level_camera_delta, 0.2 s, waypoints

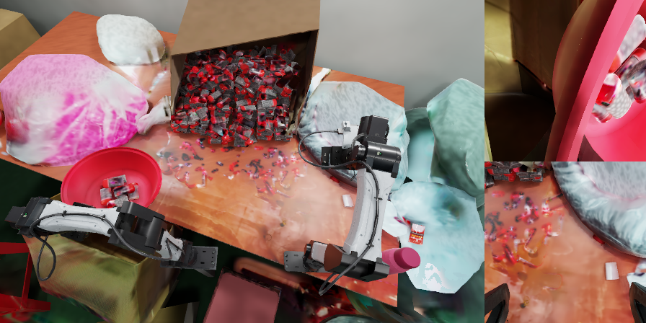R 306 659 381, 2 87 49, 100 -1 -2, 98. L -490 780 219, -3 95 31, 27 -29 92, 10. Camera 981, 0 87 49, 100 0 0

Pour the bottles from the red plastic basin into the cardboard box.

R500500500 L460470480505497514490
